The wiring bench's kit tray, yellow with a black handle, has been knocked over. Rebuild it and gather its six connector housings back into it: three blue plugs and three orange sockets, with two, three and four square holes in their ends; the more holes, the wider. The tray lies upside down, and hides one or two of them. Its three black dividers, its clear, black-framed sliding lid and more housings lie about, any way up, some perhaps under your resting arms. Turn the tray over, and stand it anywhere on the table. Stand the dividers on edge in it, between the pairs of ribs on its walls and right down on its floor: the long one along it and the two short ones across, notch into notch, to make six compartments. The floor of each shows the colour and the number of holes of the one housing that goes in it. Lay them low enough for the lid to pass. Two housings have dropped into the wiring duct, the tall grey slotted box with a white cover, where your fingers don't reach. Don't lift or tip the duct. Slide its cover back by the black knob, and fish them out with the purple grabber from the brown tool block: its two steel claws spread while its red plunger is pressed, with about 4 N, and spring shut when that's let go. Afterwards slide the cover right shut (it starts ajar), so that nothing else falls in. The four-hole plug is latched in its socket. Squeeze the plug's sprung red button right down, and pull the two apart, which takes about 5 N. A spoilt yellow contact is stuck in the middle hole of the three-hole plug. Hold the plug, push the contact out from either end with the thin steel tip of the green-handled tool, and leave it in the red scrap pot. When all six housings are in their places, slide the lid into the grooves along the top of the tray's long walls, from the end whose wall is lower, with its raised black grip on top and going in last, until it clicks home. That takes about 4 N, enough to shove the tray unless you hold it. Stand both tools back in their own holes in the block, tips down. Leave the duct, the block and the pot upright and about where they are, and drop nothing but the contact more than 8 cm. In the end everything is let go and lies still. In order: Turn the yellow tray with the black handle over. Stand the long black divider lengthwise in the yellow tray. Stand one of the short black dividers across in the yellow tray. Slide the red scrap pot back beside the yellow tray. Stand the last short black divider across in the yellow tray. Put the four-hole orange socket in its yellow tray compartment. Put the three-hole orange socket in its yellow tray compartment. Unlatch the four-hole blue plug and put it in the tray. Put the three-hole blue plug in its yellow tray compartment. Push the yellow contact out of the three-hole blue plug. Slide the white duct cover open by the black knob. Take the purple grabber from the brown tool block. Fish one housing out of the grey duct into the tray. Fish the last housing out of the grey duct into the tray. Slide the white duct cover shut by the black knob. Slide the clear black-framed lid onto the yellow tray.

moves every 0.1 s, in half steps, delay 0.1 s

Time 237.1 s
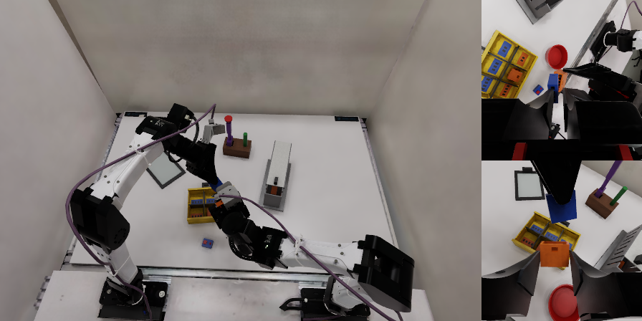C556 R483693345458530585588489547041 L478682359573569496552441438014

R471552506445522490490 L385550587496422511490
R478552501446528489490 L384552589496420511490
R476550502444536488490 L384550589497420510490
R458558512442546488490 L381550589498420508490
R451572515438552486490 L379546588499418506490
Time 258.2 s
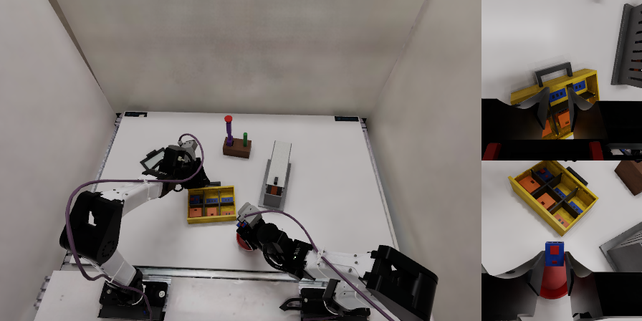C556 R499716335438539568569487571026 L466721381541570559591463482030

L590426641587488529505
L594422638587484522506
L595416637586482517500
L597414633583480510500
L594416627579478505500
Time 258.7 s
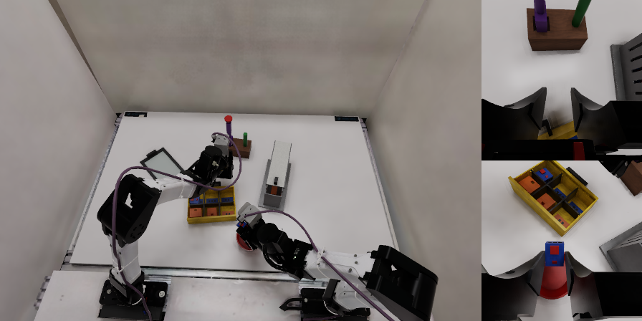C556 R499716335438539568569487571026 L487721400530548583595490471038

L585424607566480500500
L575434589551482496500
L544436559536486494500
L519436542527488493500
L501440526519492495500
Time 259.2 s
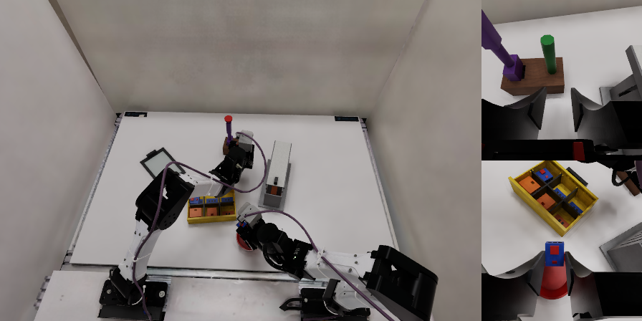C556 R499716335438539568569487571026 L502720414524525594597501475038

L498444522515494495500
L502450520513496494500
L503450518513496494500
L502454515513496494500
L500466512509498496500
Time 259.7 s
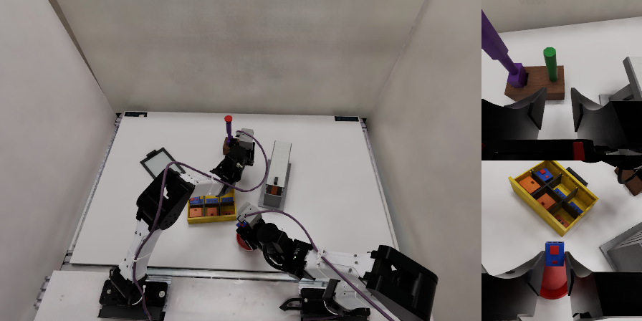C556 R499716335438539568569487571026 L502716416522520595597501477038

L499482506
L499492502
L503494499
L501496498
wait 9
L498504515498498499500
L497510528
L498512531
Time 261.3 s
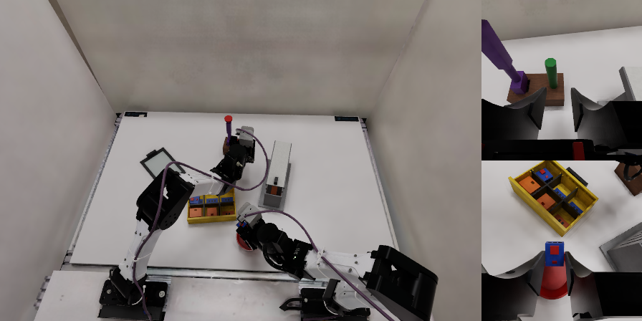C556 R499716335438539568569487571026 L503712418522516596598500478038

L497528533
L491556530491498507500
L496572526488500509500
L499574518487500511500
L500570516488500509500
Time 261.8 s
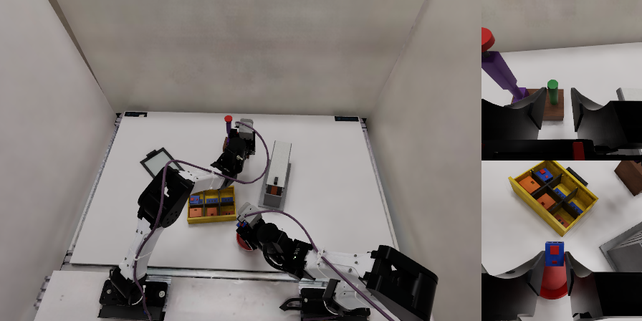C556 R499716335438539568569487571026 L503708423520512597598498480038

L499564518490500508500
L498562520490500508500
L497566521490500508500
L494564517490500508500
L494562513490502508500
